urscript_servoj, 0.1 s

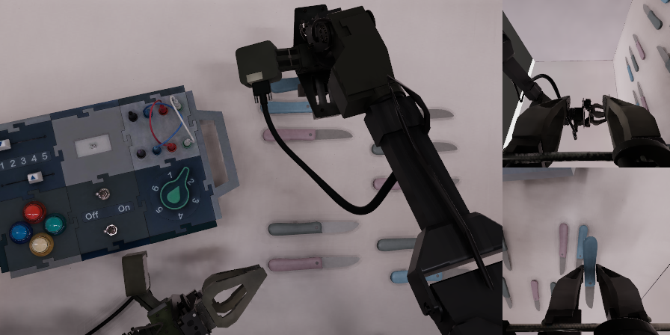R joints 13 37 -16 -2 69 -83, 494 -176 106, -1 0 -100, 99 13 -1, 19. L joints -60 22 60 0 -83 -90, 218 -78 197, 51 -86 2, 0 -2 -100, 44. Camera 301 -4 844, 8 -11 -99, -4 -99 11
servoj([0.2270, 0.6500, -0.2777, -0.0333, 1.2029, -1.4493]) # right
rq_move(184) # right
servoj([-1.0450, 0.3791, 1.0458, -0.0009, -1.4515, -1.5640]) # left
rq_move(92) # left

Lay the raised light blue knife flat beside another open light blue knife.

servoj([0.2071, 0.7866, -0.4462, -0.0355, 1.2249, -1.3996]) # right
rq_move(255) # right
servoj([-1.0488, 0.3801, 1.0533, -0.0042, -1.4491, -1.5673]) # left
